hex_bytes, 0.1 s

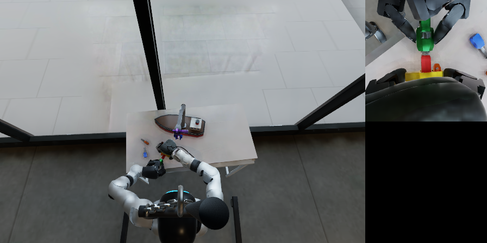R -92 1058 278, -27 94 -22, -85 -12 52, 55, tips -31 50 134, -29 112 132, -57 44 58. L -118 1054 228, 38 59 72, 87 5 -50, 24, tips 23 62 121, 23 89 125, 50 34 46. Camera 1100, 1 91 42, 100 -1 0

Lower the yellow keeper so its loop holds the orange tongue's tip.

8057FE8018008008004697FE7F08007FC80F801800800800800800800800800800FFF800800800800800800800800800
